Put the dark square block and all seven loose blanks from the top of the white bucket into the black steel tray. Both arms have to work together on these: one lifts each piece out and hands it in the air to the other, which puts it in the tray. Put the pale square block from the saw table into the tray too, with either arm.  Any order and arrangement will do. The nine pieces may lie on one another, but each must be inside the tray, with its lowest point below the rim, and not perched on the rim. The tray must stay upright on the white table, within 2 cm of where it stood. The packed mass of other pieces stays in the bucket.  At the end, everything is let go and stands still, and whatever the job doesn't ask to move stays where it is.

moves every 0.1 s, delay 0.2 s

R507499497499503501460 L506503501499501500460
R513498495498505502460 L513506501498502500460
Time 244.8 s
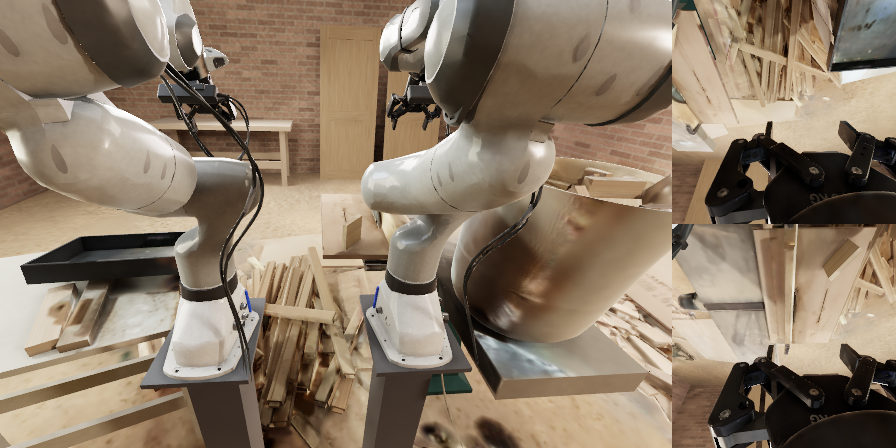C526 R552531478498587549400501494088e544491327 L410535467498589546400502491087e434489319

R531494487496512504460 L531513503496506501460
R543492482494517506467 L543518505495508502470
R556490477492521507476 L555523506493509502480
R559490477492522509486 L557525507493509502490
R561490476492523509495 L559526507493510502500
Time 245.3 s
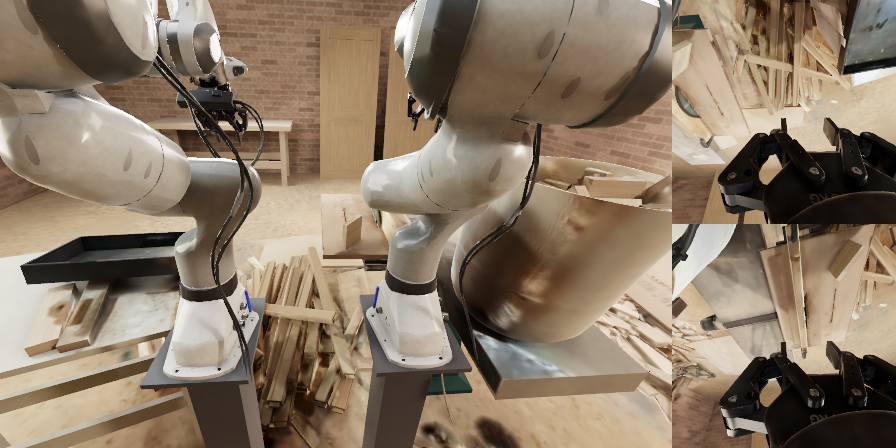C526 R569528471501591542402492520048e539489329 L426543468500592539400499502044e430485323

R560490474492523509500 L560525508493510502500
R556491470491523508500 L559525507493510502500
R555492466491523507500 L560525508493510502500
R552494460492523506500 L559525507492510502500
R549495457493523506500 L560525508492510502500
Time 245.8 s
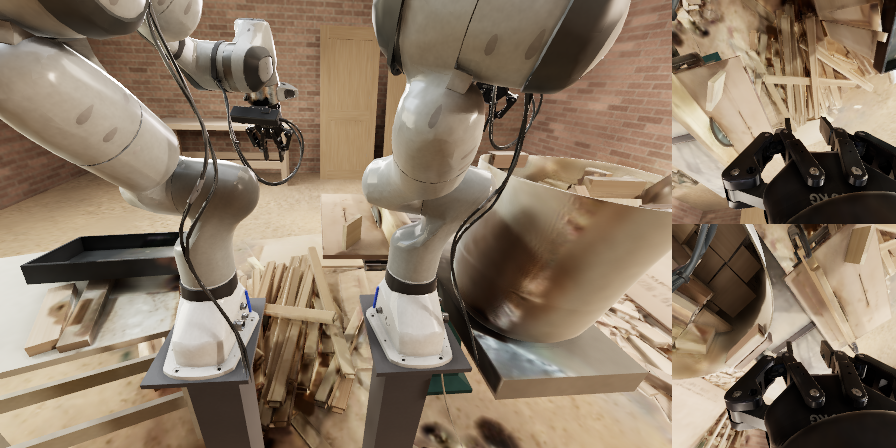C526 R599524456502596528423484561042e532481339 L457557471503596526403497522043e427474340

R544498452493523505500 L560524508492510502500
R542499450492522504500 L560525508493510501500
R536501447493521504500 L559525507493510502500
R533502445494520503500 L558526507493510502500
R531503442494519502500 L555527507493510502500
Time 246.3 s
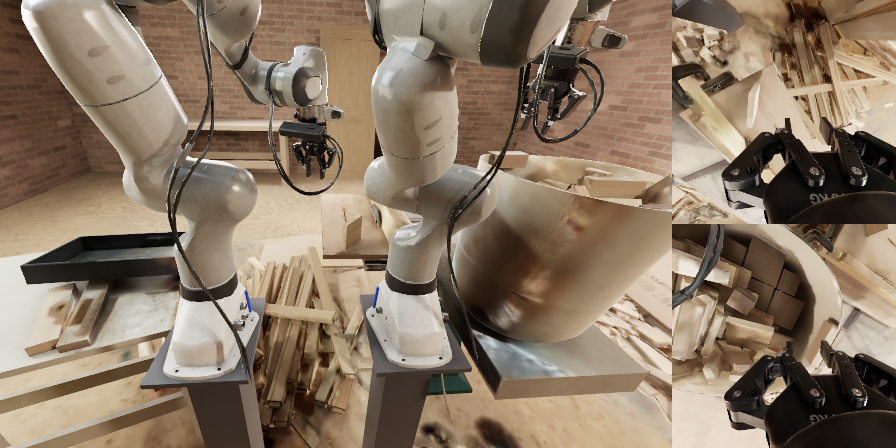C526 R623523431502599514457488589042e528475348 L489570474503599512409498542043e433464368

R531503442493519502500 L551527508493509502500
R529504447493518503500 L541528507495507502500
R527504450494517502500 L534528505496505502500
R520508463496513501500 L518529502498503501500
R514512472497509501500 L507529502
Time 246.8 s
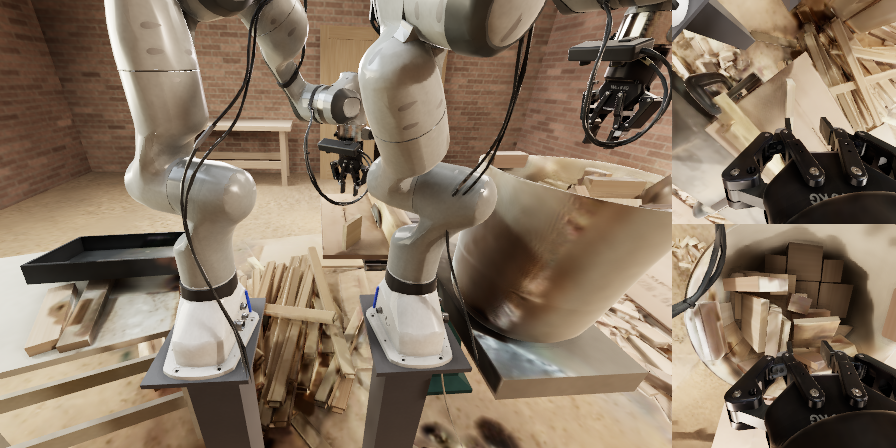C526 R638525401501600503491497600042e527472353 L513585477501600500417500555043e443465393

R507515489498504500500 L500523501
R504514498 L500516501
R500507501 L500506501
R500502499
hold
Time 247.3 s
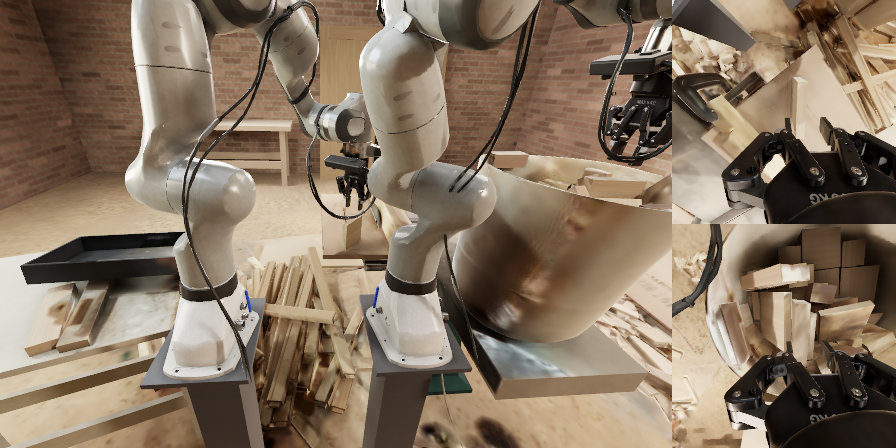C526 R642531395500600500499500600042e529471356 L515595477500600500417501556043e447467401

hold
hold
R500506500 L499507500
R500512500 L499515500
R500522499500501500500 L500528501
R500527499 L501534501
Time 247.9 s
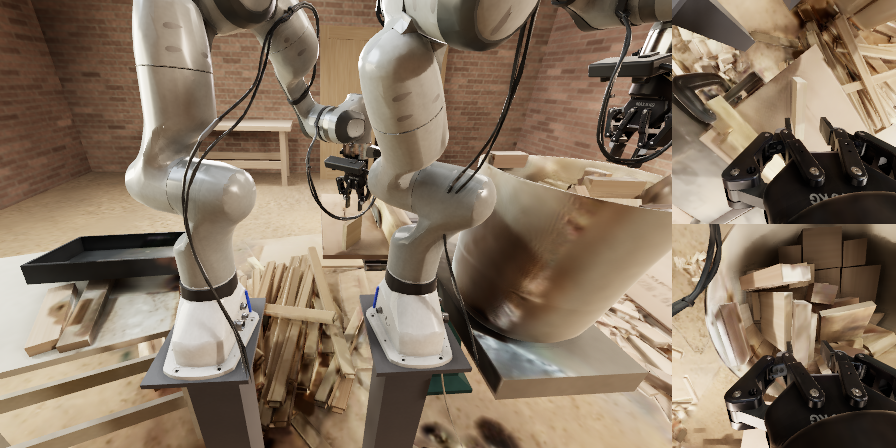C526 R642532395500600500499500600042e528471356 L514597477500600500417500556043e447468403

R500524499 L501530501
R500517500 L500523501
R500509499 L500513501
R500508499 L500510500
R500505500500500500460 L501506500500500500460
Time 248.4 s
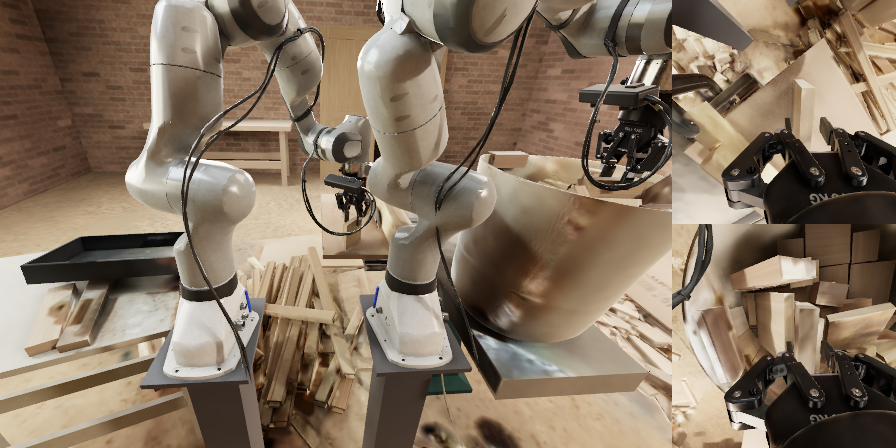C526 R642543395500600500499500600042e528471355 L514611477500600500417500556043e450471411

R500503500500500500460 L500504500500500500460
R500501500500500500462 L500502500500500500460
R500500500500500500471 L500501500500500500470
R500500500500500500476 L501501500500500500480
R500500500500500500476 L501501500500500500483
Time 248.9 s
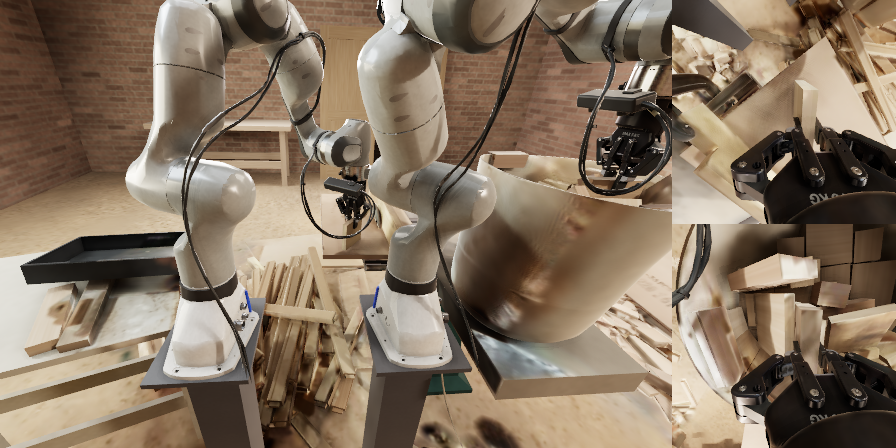C526 R642545395500600500499500600024e528471355 L514612477500600500417500556018e451472412

R500500500500500500476 L501501500500500500483
L501501500500500500483
R500495500 L501493500
R500489500 L500485500
R500479500 L499462499
R499473501 L498445498
R499466501 L488442497499499500490
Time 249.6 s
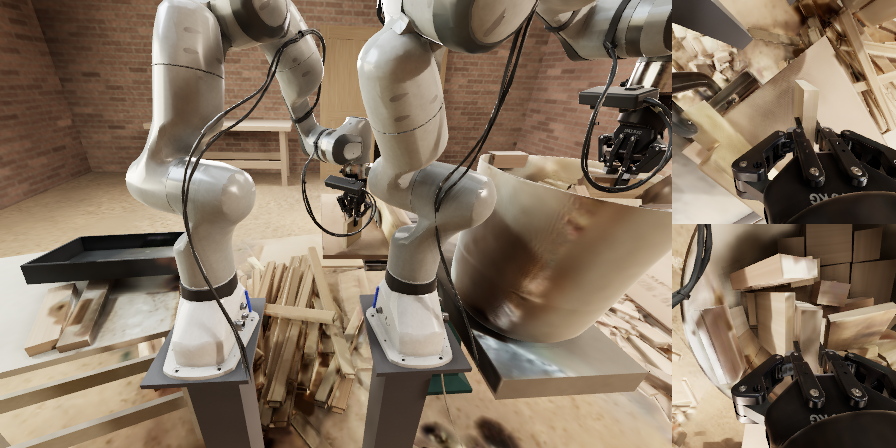C526 R642541394500600500499500600024e528471355 L515607478500600500417500556017e449470408

R498462501 L477451497498498500490
R496459504 L455471498498496500490
R494459508500500502490 L441483498498494500490
R485468521500500504490 L431495496498493500490
R477476533499500506490 L432498496498493500490
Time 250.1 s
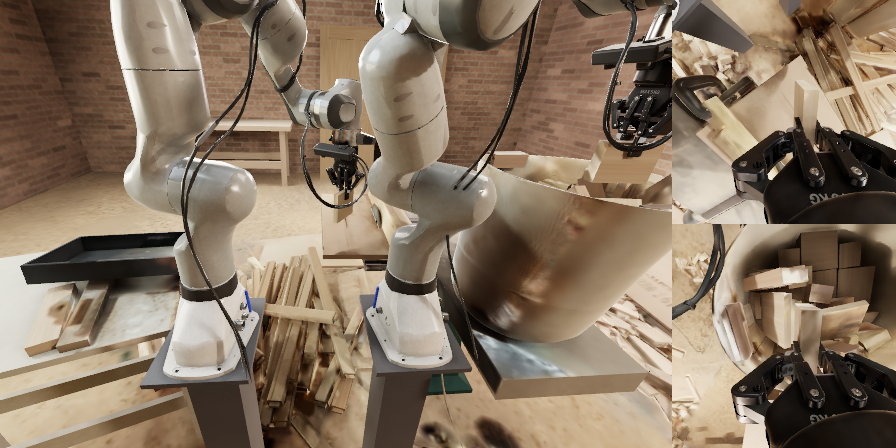C526 R641522396500600500499500600024e529470356 L498585478500600499413500550017e441464391

R469489544499500507490 L432498496498493500490
R467494547500500508490 L432498496498494499490
R466497547500499508490 L431498496498494499490
R466496547500499508490 L432499497498493500490
R466495548500500508490 L433498497498493500490
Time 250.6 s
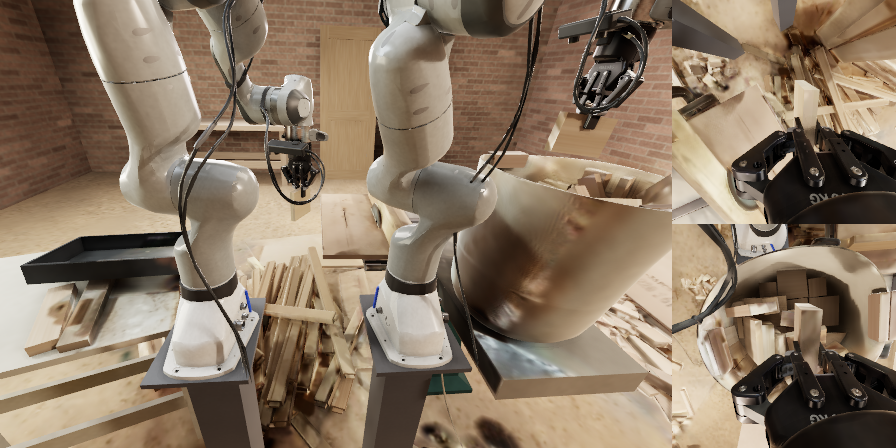C526 R627516414489599499498501600024e531468360 L466585477500600496408502539017e435463379

R466496548500500508490 L432499497498494500490
R465496547499499508490 L431499497498494500490
R462497547499499508490 L432499497498494501490
R461498544500500508490 L433499497498494501490
R459499541500500508490 L433500498498495500490
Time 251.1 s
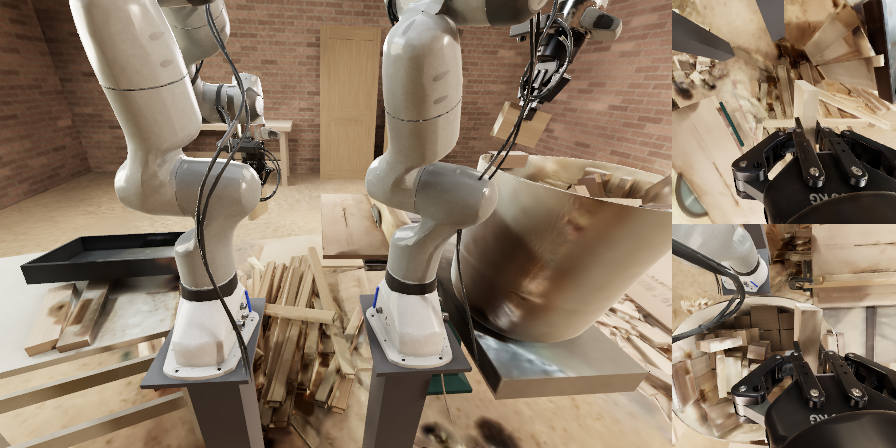C526 R607515442474597497496502600024e536466367 L426585475501600492403503525017e430463376

R455501537500499508490 L432501499498495500490
R453503537500499508490 L432501499498494500490
R451506533500500508490 L433501499497495500490
R451508530500500508490 L433501498497495500490
R448510525500500507490 L432501499498495500490
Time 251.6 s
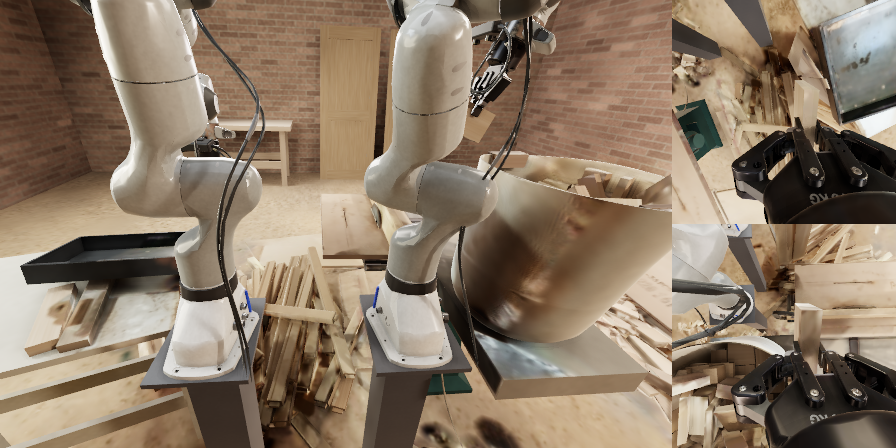C526 R583517461461592496495502600024e538465370 L390586474501599489401503513017e426463383

R446510523501500507490 L433501499499495500490
R444511518501500507490 L433502498498495500490
R444513515501500507490 L434503499498496500490
R444515512500500507490 L434503501498496500490
R444516510500500506490 L434502500499495499490
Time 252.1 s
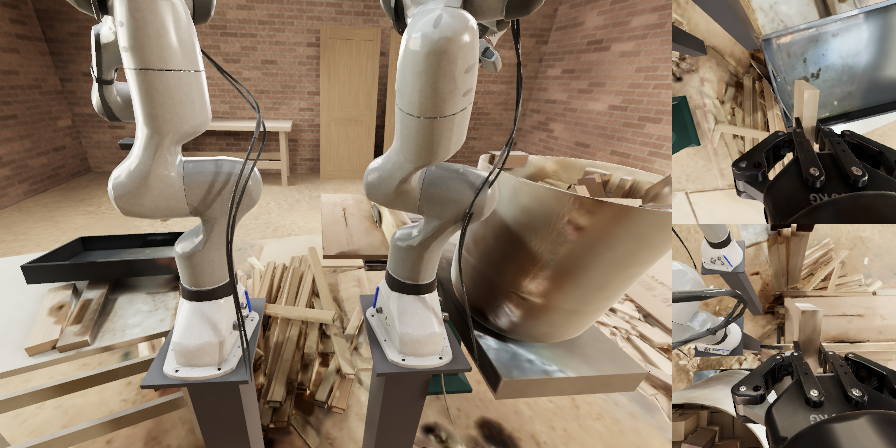C526 R555522471449586495494501600024e536465369 L354588473501599486400501503017e417466398

R443515506500500506490 L434502500499495499490
R443516504501500506490 L434502500499496499490
R443517503501500506490 L434503501498496499490
R444517504501500506490 L434503501499496499490
R443517504500500506490 L433502501499496499490
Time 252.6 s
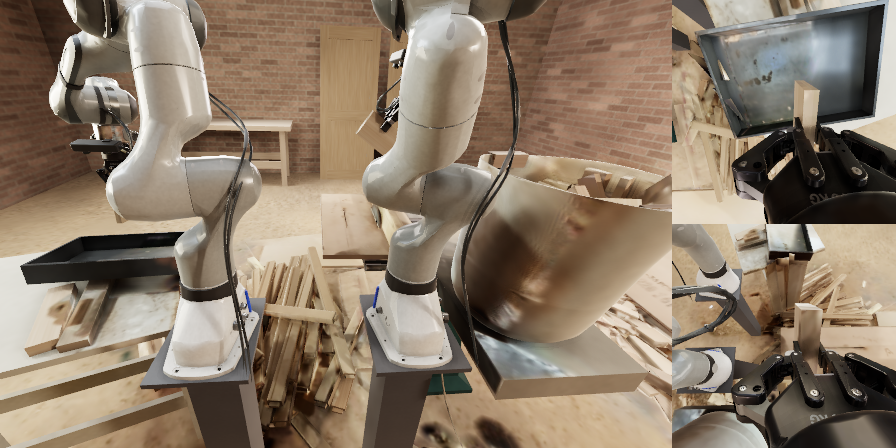C526 R526531474440580495492501600024e534467364 L319591472501599483400500494017e404477415

R443516504500501506490 L434502500499496499490
R446515504501501506490 L445509499499496499490
R449514504501500505490 L456516499500497499490
R459512503500500504490 L479528497
R467509503500500504490 L493532495
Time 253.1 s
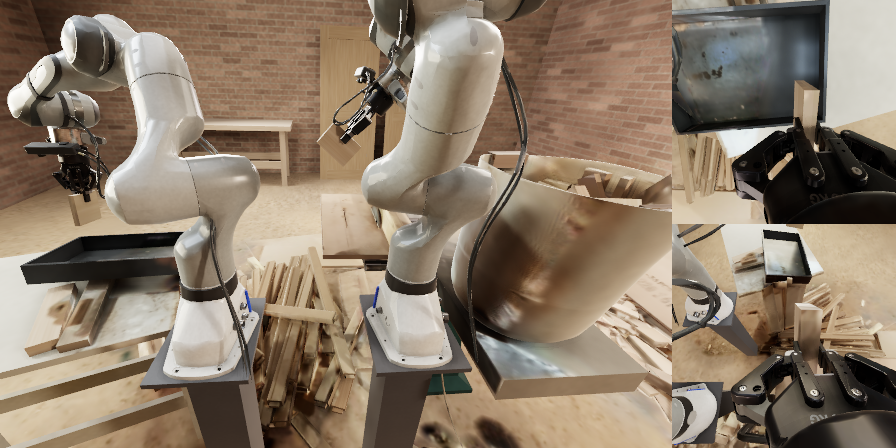C526 R497540475433574494492500600024e533467362 L287596471501598481401499487017e388493426

R479505503500500503490 L502525497
R487503502 L501516498
R494500502 L501503499
R497499502
R498498501 L501498501
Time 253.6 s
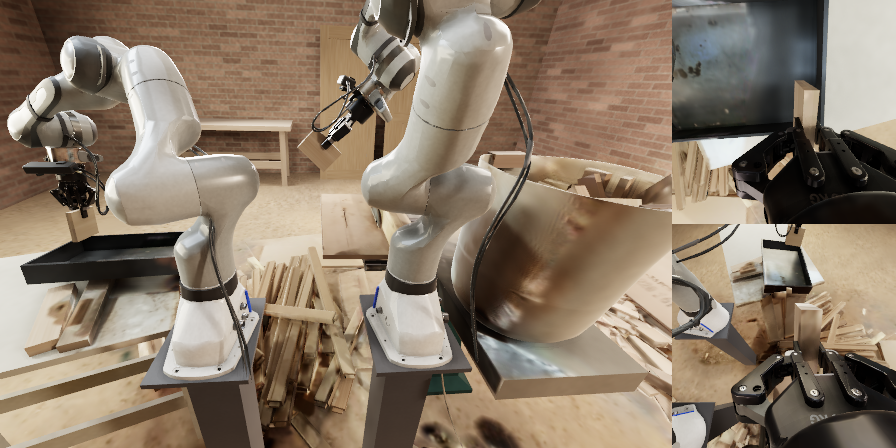C526 R487543476431572494491500600024e534467363 L286608469502598481401499487017e383499428

R498498501 L501498501
R498498501 L501498500
R498499501
hold
hold
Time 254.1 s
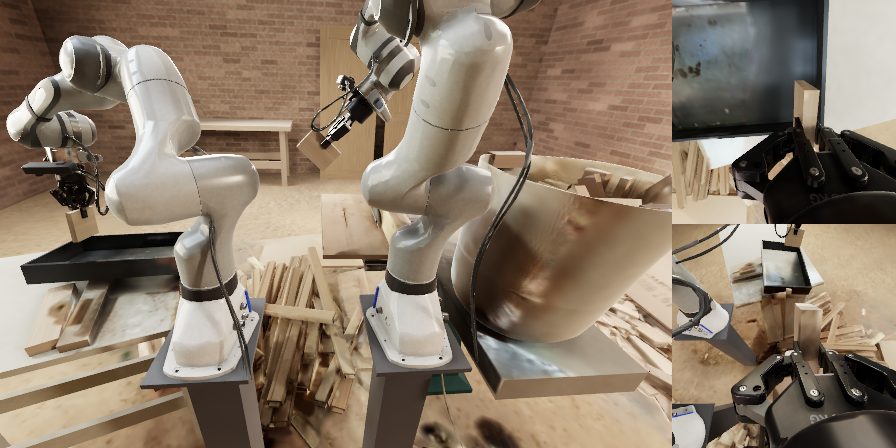C526 R487543476430572494492500600024e534467363 L285607469502598482401500487017e383499428

hold
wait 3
L500507498
L500514497
L500526495499501501490
L499532494
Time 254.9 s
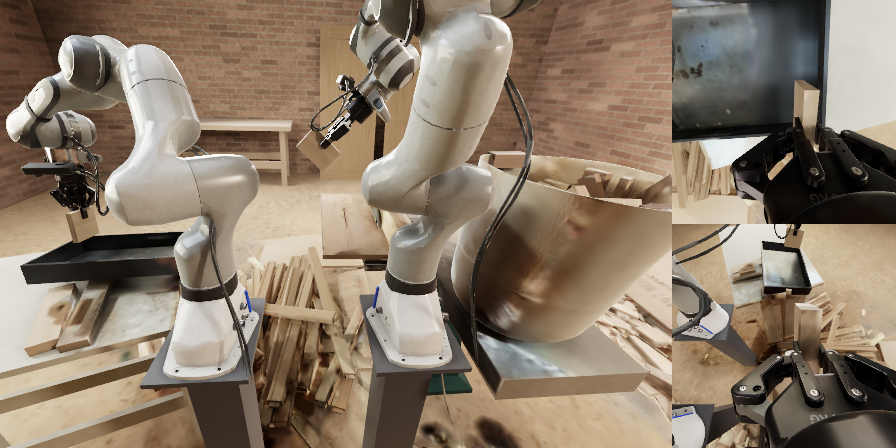C526 R487543476430571494492500600024e534467364 L286609468503598482401500487017e383500428

L500528495
L499521496
L499512498
L499510499
L499506500500500501517
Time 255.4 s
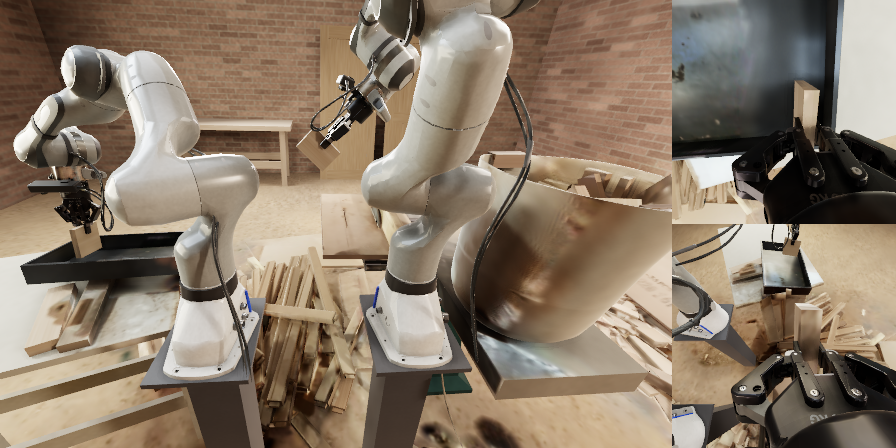C526 R487543476430571494492500600024e534467364 L286621465502598481401500487017e381503430

L499503501500500501517
L499501500500500500517
L500501500500500500509
hold
hold
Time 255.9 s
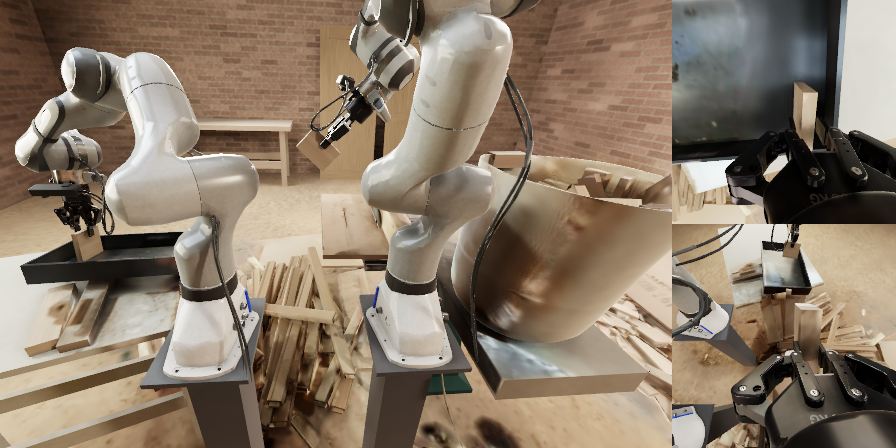C526 R487543476430571494492500600024e534467364 L286623465502598481401499487034e381504430

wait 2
L499493502
L499485503
L500471505
L501463505
L510463505500502499511
L519469504501504498511
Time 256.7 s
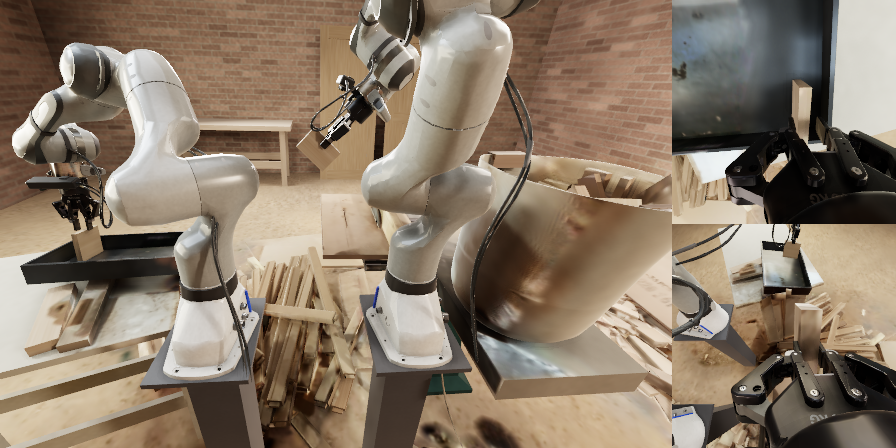C526 R487543476430571494492500600024e534467364 L286615467501598482401499488034e383500428

L541472502505509496509
L556472500507513494500
L565471498509514493500
L564472499508514493500
L563474501508514493500
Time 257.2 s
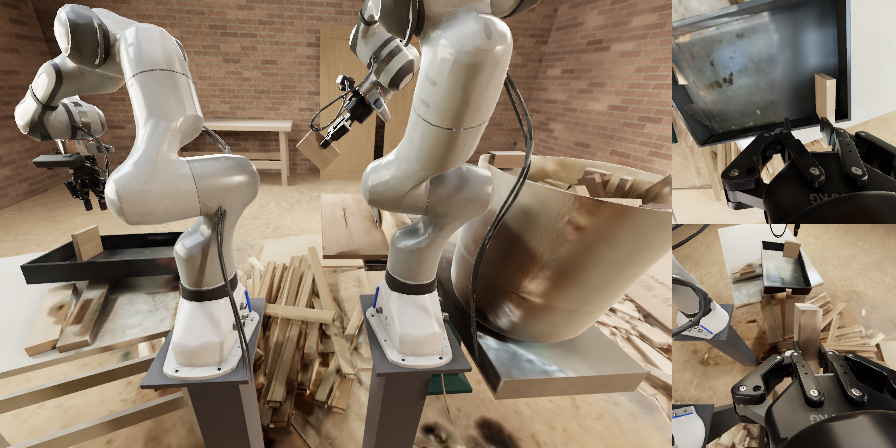C526 R487543476430571494492500600024e534467364 L307597470507599490401508506045e395483418

L564473501508514494500
L564472500509514493500
L563472499509514493500
L563473500508515493500
L564473501508515493500
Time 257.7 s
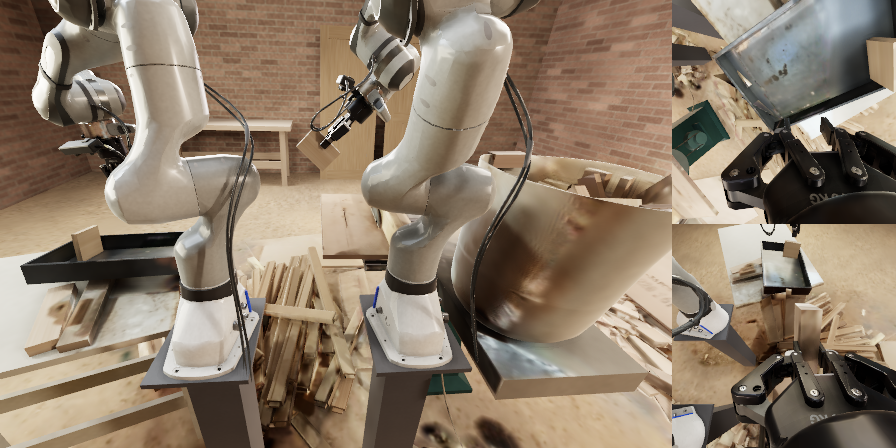C526 R487543476430571494492500600024e534467364 L337584471517598501406516531045e410469401

L565472501508514493500
L563472500509514493500
L563473500508514493500
L563473500508514492500
L563472501508514493500
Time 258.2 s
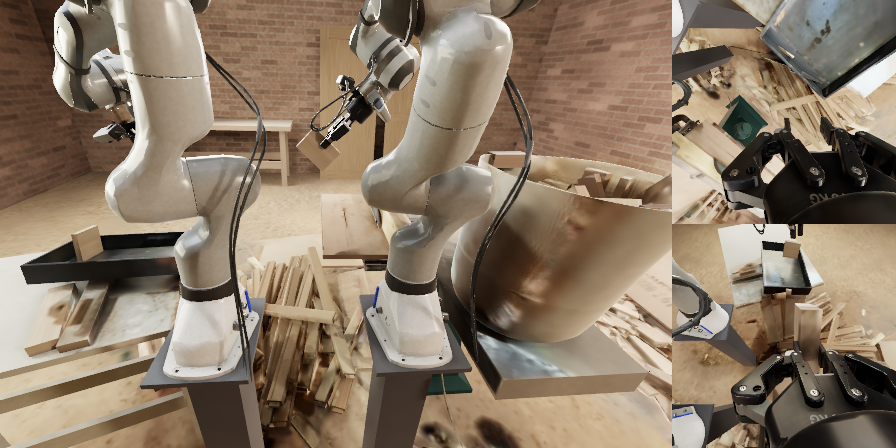C526 R487543476430571494492500600024e534467364 L373568472532594510423520560045e425463381

L563472500509514493500
L564472500508514493500
L563473500508514492500
L562472501508514493500
L563472501508514493500
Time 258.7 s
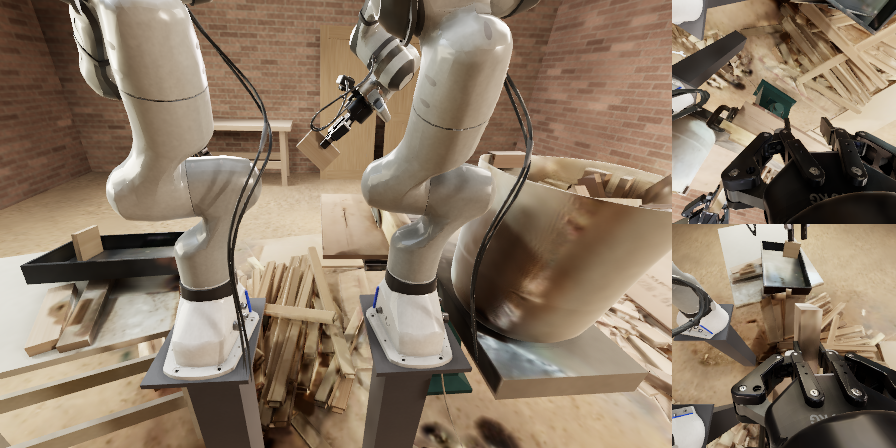C526 R487543476430571494492500600024e534467364 L403554473546588513442519580045e432464365

L563472500508514493500
L563472501508515493500
L562473501508515493500
L563472501508514493500
L560473500508513493500
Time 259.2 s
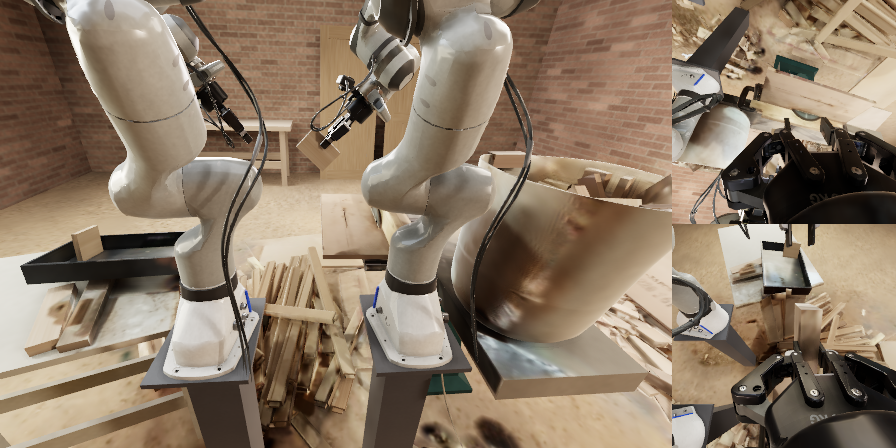C526 R487543476430571494492500600024e534467364 L440538474561579510471510595045e433467354

L557475500507513493500
L546486501505510495500
L536496502503506497500
L522506502502502498500
L514509501
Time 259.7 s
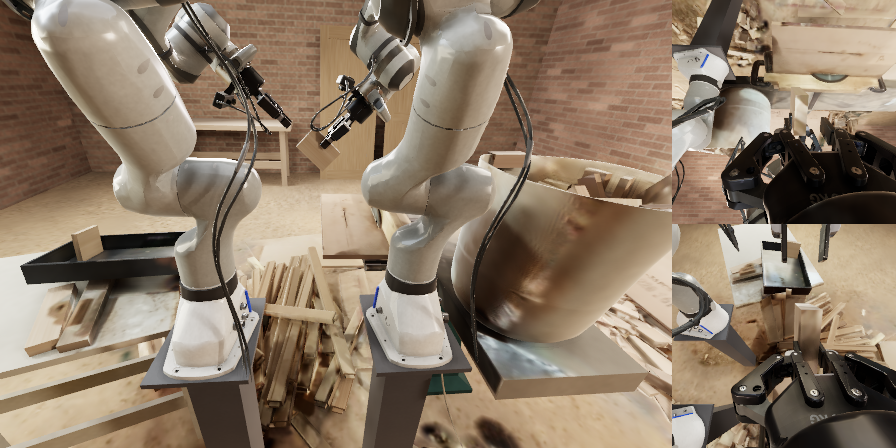C526 R487543476430571494492500600024e534467364 L467529474570571506491501600045e430467351

L504507500
L502501500
hold
hold
hold
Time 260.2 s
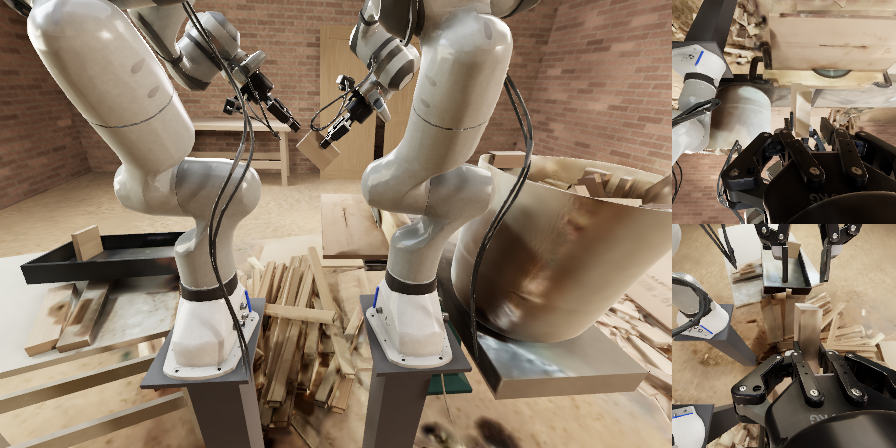C526 R487543476430571494492500600024e534467364 L470531475571571506491500600045e430467352

hold
L504504501
L508508502499500499500
L515516504
L519521505499500499500
L517518503
L512513502
